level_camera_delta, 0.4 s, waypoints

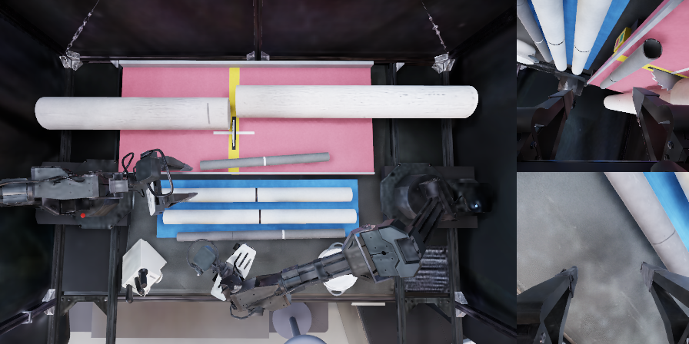R -74 831 -187, -20 97 17, 57 -3 82, 64. L -171 713 35, 85 52 8, -23 23 95, 64. Camera 861, 1 100 8, 100 -1 0

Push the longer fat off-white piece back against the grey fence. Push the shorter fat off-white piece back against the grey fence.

R524405573497526500500 L481511536486472519500
